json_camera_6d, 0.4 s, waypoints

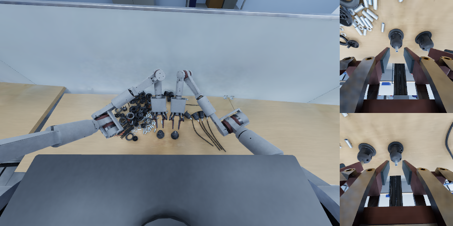R 38 89 697, -6 91 40, 100 8 -4, 29. L -64 82 696, 0 90 44, 100 -2 3, 32. Base. Head 0 60. Camera 744, 1 -49 -87
{"right": {"position": [0.038, 0.089, 0.697], "rotation": [0.066, -0.400, 0.914, 0.996, 0.082, -0.037], "gripper": 0.029}, "left": {"position": [-0.064, 0.082, 0.696], "rotation": [-0.030, -0.440, 0.898, 1.000, -0.016, 0.026], "gripper": 0.032}, "base": [0.000, 0.000, 0.000], "head": [0.000, 1.047]}

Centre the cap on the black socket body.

{"right": {"position": [0.038, 0.089, 0.697], "rotation": [0.065, -0.401, 0.914, 0.996, 0.081, -0.035], "gripper": 0.030}, "left": {"position": [-0.064, 0.093, 0.688], "rotation": [0.025, -0.712, 0.701, 1.000, 0.021, -0.014], "gripper": 0.054}, "base": [0.000, 0.000, 0.000], "head": [0.000, 1.046]}
